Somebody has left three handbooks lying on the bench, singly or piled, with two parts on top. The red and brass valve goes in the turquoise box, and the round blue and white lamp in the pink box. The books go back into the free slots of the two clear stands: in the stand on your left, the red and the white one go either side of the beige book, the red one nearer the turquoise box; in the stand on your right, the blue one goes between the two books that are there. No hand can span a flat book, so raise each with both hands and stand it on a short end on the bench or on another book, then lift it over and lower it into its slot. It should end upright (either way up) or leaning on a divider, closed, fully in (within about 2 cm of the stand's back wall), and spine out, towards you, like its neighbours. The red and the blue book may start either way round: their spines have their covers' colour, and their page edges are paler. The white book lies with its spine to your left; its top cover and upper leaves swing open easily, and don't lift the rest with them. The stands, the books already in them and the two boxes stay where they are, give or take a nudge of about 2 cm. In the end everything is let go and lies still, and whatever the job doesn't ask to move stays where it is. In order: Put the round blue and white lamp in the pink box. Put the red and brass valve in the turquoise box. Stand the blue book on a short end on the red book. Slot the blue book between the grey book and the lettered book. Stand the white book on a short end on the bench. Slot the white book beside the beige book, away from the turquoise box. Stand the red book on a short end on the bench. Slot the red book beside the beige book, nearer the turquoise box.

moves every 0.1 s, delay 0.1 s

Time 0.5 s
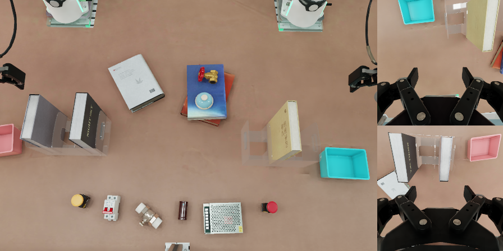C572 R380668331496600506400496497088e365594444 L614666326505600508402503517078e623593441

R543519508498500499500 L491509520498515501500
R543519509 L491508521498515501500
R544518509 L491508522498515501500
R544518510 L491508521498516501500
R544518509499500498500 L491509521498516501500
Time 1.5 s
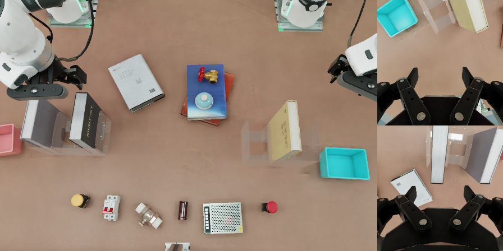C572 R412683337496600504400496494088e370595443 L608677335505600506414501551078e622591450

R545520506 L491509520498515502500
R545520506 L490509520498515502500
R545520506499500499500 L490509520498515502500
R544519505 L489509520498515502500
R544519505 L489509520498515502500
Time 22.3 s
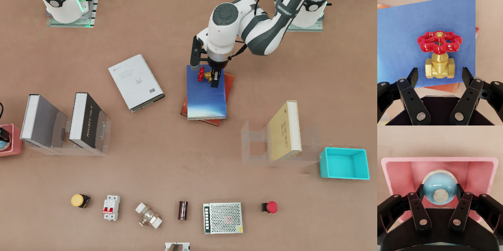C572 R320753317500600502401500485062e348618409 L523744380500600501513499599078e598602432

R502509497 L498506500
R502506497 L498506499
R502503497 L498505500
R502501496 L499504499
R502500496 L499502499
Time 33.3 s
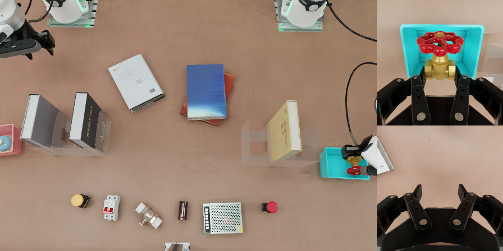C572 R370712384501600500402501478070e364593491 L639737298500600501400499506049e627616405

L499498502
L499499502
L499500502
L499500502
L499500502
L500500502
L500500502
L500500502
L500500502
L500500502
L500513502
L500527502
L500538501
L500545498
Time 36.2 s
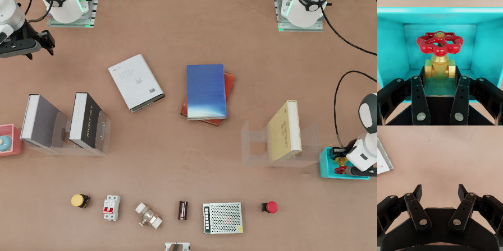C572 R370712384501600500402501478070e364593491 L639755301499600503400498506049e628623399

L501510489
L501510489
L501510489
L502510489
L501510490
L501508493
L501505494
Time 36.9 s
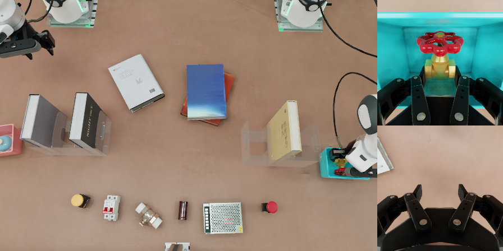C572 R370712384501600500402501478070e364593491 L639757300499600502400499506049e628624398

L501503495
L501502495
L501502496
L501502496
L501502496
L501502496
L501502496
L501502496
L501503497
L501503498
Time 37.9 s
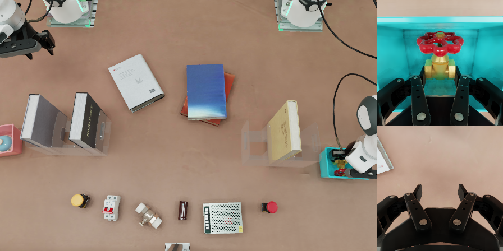C572 R370712384501600500402501478070e364593491 L639757299499600501400499506049e628625398

L500502499
hold
hold
hold
hold
L500500499500500499514
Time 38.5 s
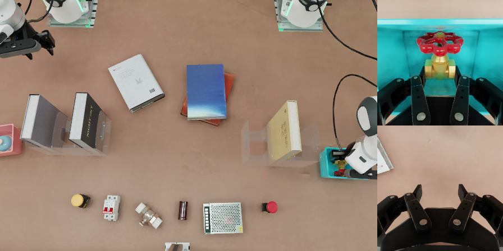C572 R370712384500600500402501478070e364593491 L639758298499600501400499506049e628625397

L500500500500500500511
L500500500500500500511
L500501500500500500506
L500502502
L500503503
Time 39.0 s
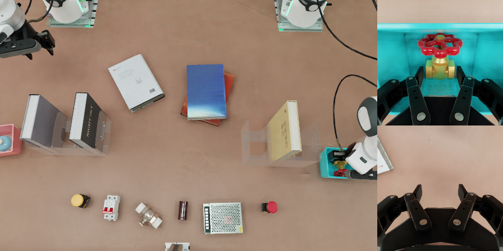C572 R370712384500600500402501478070e364593491 L639757297499600500400499506060e628625397

L500503503
L500503503
L500503503
L500503503
L500503503
R511502501500499499489 L500488503
R522505502501498498489 L500473503
R533507503502498496490 L500458503
R541509504502498495500 L500446506
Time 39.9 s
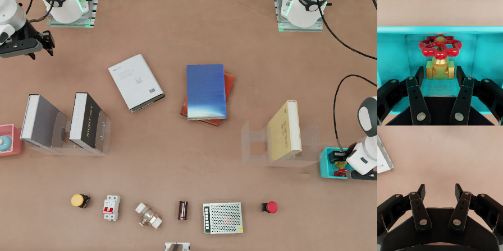C572 R372712384500600501403500476059e364593491 L639756296499600500400499506060e628624398

R546510503502500493500 L497441513
R547510502502501493500 L494441519
R547510501502502493500 L487449529503501501500
R547510501503502493500 L480457539503502502500
R548510501503502493500 L475463546504502503500
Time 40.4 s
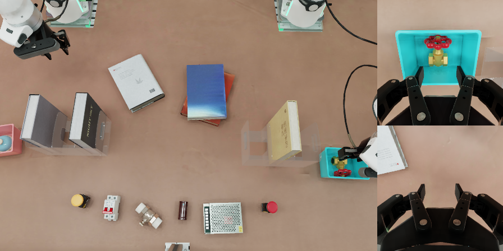C572 R384715386505600503404506472059e363592488 L637737296497600499400498507060e628616404

R549509500503502493500 L472465549504502503500
R549508499503502493500 L472464550503502503500
R550507499503502493500 L472463550503503503500
R550507498503502493500 L471465551503503504500
R550507499503502493500 L471468553503503504500
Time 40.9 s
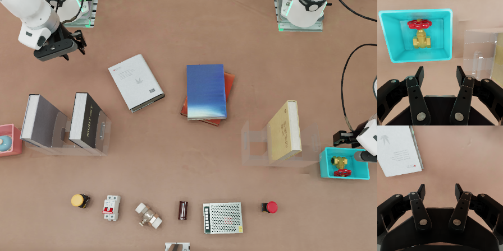C572 R398718388510599505405512470059e363591483 L628726307493600501401493510060e626607415

R550507499503502493500 L469475554503502504500
R550508499504502493500 L468482555503502504500
R550508499504502493500 L466490556503503504500
R550508499504503493500 L466496556503503505500
R550508499504503493500 L467500555503503505500
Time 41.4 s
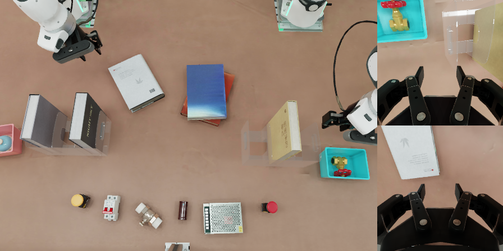C572 R412721389516598508407518469059e364590476 L616719320487599504402486513060e624600426

R550508500504503493500 L468503553502503504500
R550508500504502493500 L468503551501503504500
R550508500504502493500 L467503550501503504500
R551508500504502493500 L467503549501503504500
R551508501504502493500 L468503549500502504500
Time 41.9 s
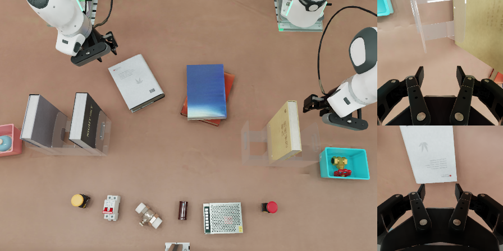C572 R426724390521597511408524468059e367590469 L602722335480598509404479516060e623596433

R551508501504502492500 L468503548500502504500
R551508501504502492500 L468503548500502504500
R550508501503502493500 L468503548500503504500
R550508500503501493500 L468503547500503504500
R550508501503501493500 L468503546500503504500
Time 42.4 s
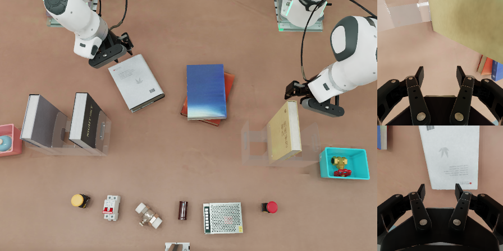C572 R440726391527595513410530468059e371591461 L589725348473596512406471519060e621594439

R551508501504501492500 L469503546500503504500
R551508501504501492500 L469503545500503504500
R550509501504500492500 L469503545500503504500
R550509501504500492500 L469504544500503504500
R550509501504500493500 L468504543500503504500
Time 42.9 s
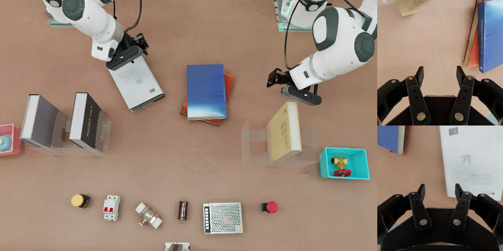C572 R454729393532593516413536467059e376593454 L574728360467593515410464523060e619593444

R551509501504500493500 L468504543500503504500
R551509501504500492500 L469504542500503504500
R552509502504501492500 L469504542500503504500
R551509502504501492500 L470504541500503504500
R551509502503501492500 L469505540500503504500
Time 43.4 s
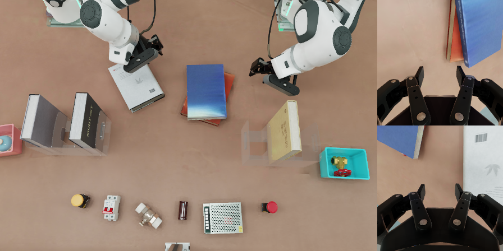C572 R468732394537591519416542466059e381596446 L560731373460590519414456525060e616593446

R551508502503500492500 L469505539500503503500
R550508502504500492500 L469506538500503503500
R550508502504500493500 L469507537500503503500
R539506500503501494500 L481506528500502502500
R537506500503502494500 L483507525500502502500
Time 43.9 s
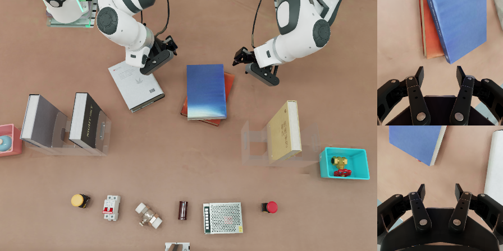C572 R481734395541588522419547465059e386600439 L545732384455586522418450528060e614593447

R534505501503502494500 L486508522500502502500
R533504502503502494500 L485509521
R530503502503502495500 L489510518500501501500
R526505501503502495500 L491512516
R523506501502502496500 L494514514501501500500
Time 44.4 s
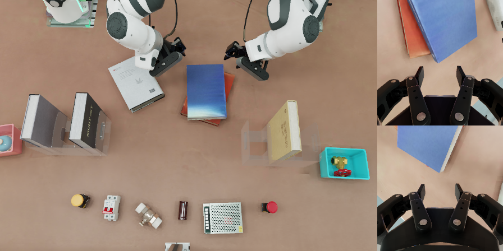C572 R489736396544587524421550465059e390603434 L538733390451584523421446530060e612593447

R521507501502502496500 L496514513
R519507501502502496500 L497514511
R519507501502502496500 L496512510500501499500
R518506501502502496500 L495511509
R518506501502502496500 L494510509500501500500
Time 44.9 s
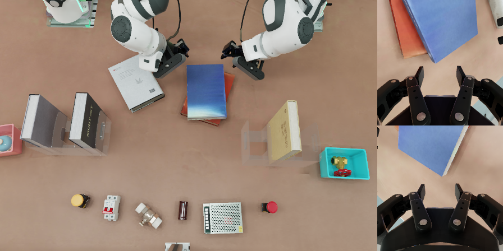C572 R492739396545586524421551465059e391605432 L535736393451584524422445530060e610594445

R517505501502502496500 L495509507
R516503501502502497500 L497508506
R515501501502502497500 L499506504
R514500501502502497500 L499505503
R512500501502502497500 L499504503
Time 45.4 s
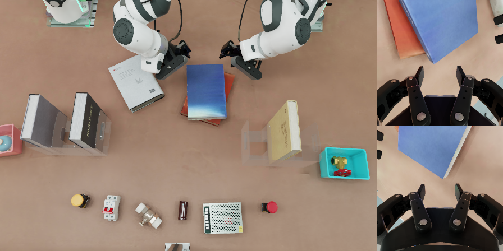C572 R493740396546585525422552465059e392606431 L534738394450583525422445530060e609594444

R511500502502502497500 L499504503
R511500502502502497500 L500504503
R511500502502502497500 L500504503
R511500502502502497500 L500503503
R511500502502502497500 L500503503
R510501501501502498500 L500503503
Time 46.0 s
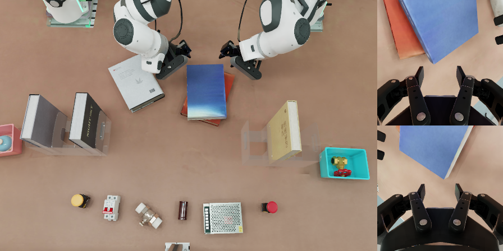C572 R494740396546585525422553466059e393607430 L534738394450583524422445530060e609594443

R508501500 L500502502
R505501499 L500502502
R503500500 L500502502
L500502502
L500502502
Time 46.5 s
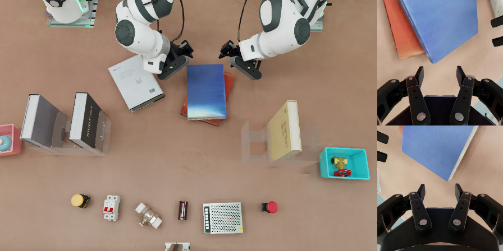C572 R496740396548584525423554467059e393607430 L534738394450583524422445530060e609594443

L500502502
L501502502
L501502501
L502501501
hold
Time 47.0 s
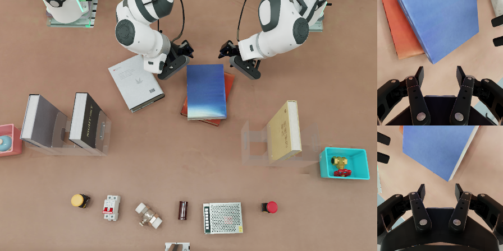C572 R496740396548584525423554467059e394608430 L534739395451584524422445531060e609595443

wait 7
R503506500 L498506501
R505512500 L495512501
R507516500 L492516501
R507515500 L492514501
R507514499 L491513500
R507512499 L489510498
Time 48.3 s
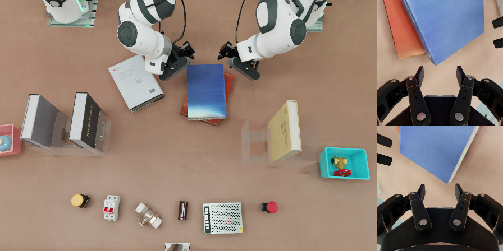C572 R497743396548584525422554468059e395609428 L533742396452584524421446529060e607596441

R507511498 L489509497
R506511499 L488508497
R506511499 L488509497
R506511499 L487509497
R505509499 L489507498
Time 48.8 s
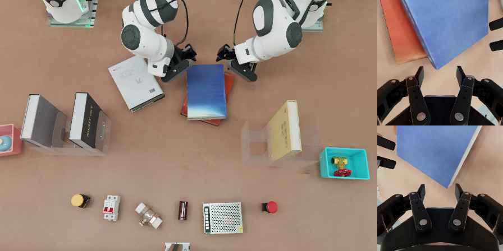C572 R499746396548584525422554469059e397612426 L532746396452584524421446529060e606597437

R503507498 L490504498
R502504498 L492502498
R501503498 L492500498
R500502499 L493499498
R500502499 L493499498
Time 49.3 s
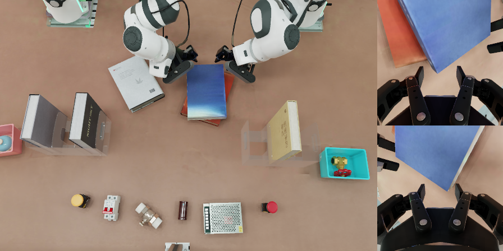C572 R500748396548584525422554469059e398613425 L531747395452584524421446529060e605598436

R500503499 L493499498
R500503499 L493499498
R500503499 L493499498
R500503499 L494500498
R500503499 L496501499
R500502499 L499501499
R500502499
hold
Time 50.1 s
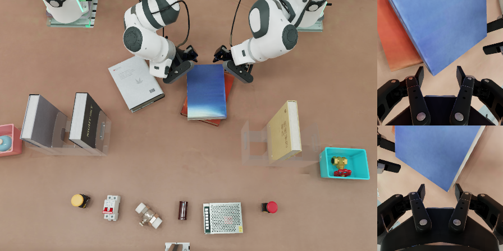C572 R500748396548584525422554468059e398613425 L529747395451584524422446530060e604598435

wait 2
R502500499 L498500499
R504500499 L495500499
R506500499 L493499499
R506500500 L492499499
R506499499 L492498500
R507498499 L490497500
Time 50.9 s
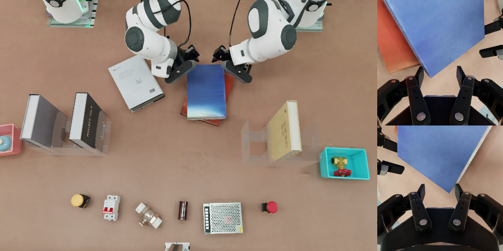C572 R502748396549584525423555467059e399614425 L528747395451584524422445531060e604599435

R512496499 L486496500
R517494499 L481494500
R521492500 L477492501
R525490500 L472491501
R525483500 L472484500
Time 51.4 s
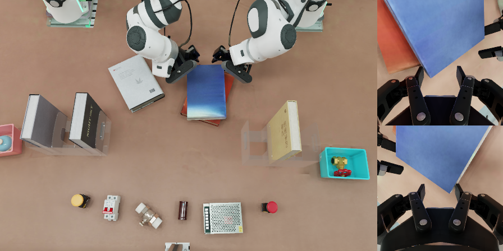C572 R502748396547585524422553467060e399614425 L528747395451584523421446530060e604599435

R526477499502500498500 L472477500502501501500
R524472504503500498500 L475473504503502501500
R521468509504500497500 L477469509504502502500
R521464514504500497500 L478465514505502503500
R521460519504500497500 L478460519506503503500
